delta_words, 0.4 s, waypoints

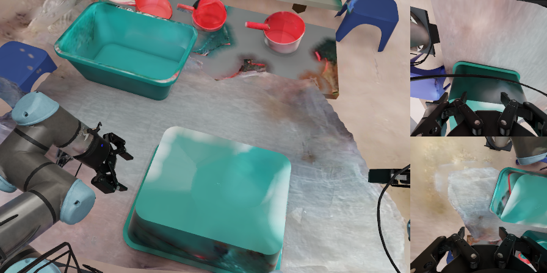R 452 565 281, 5 90 43, -100 2 8, 88. L -143 766 365, 50 86 -2, 4 0 100, 87. Camera 956, 7 84 54, 100 -9 0

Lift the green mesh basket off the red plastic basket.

R left 42 down 96 near 7 tipnear 3 ccw 29 tipleft 1 L right 0
